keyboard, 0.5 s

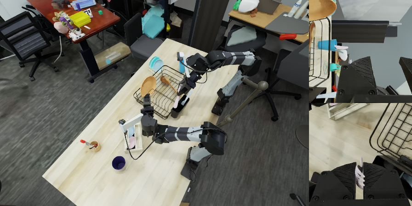R 134 774 575, -63 72 -31, 7 45 89, 10. L -41 767 529, -4 1 100, 0 -100 1, 47. Camera 1060, 0 84 55, 100 0 0

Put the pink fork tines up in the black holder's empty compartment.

R> a6 f12 s18 i16 q5 l5 x10 L> r1
